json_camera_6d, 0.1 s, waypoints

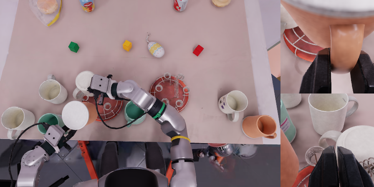R -188 -15 705, -91 -2 42, 13 -96 25, 3. L -244 120 708, 56 -55 62, 78 60 -16, 16. Camera 853, 2 -26 -97
{"right": {"position": [-0.188, -0.015, 0.705], "rotation": [-0.395, -0.283, -0.874, 0.131, -0.959, 0.251], "gripper": 0.003}, "left": {"position": [-0.244, 0.120, 0.708], "rotation": [0.287, -0.578, -0.764, 0.780, 0.604, -0.164], "gripper": 0.016}}

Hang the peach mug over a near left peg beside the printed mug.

{"right": {"position": [-0.185, -0.013, 0.716], "rotation": [-0.433, -0.310, -0.847, 0.148, -0.951, 0.272], "gripper": 0.003}, "left": {"position": [-0.237, 0.119, 0.718], "rotation": [0.311, -0.592, -0.743, 0.772, 0.613, -0.166], "gripper": 0.000}}
